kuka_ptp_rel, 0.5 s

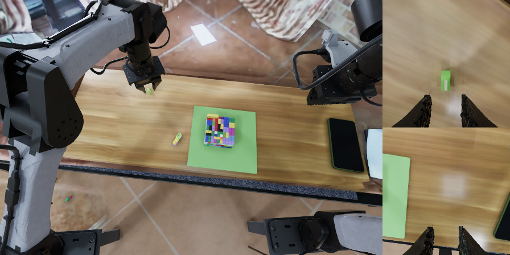R joints 0 84 80 -76 0 0, 282 -311 173, 16 -1 -99, -1 -100 0, 24. L joints -27 142 129 -77 0 -48, 427 94 33, -1 1 -100, 35 -94 -1, 28. Camera 55 -2 550, 41 -5 -91, -6 -100 3

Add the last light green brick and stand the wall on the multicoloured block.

R: GRIP(23.8)
L: PTP_REL {A1 0.60, A2 0.24, A3 -1.98, A4 2.58, A5 0.07, A6 0.02}
L: GRIP(28.9)
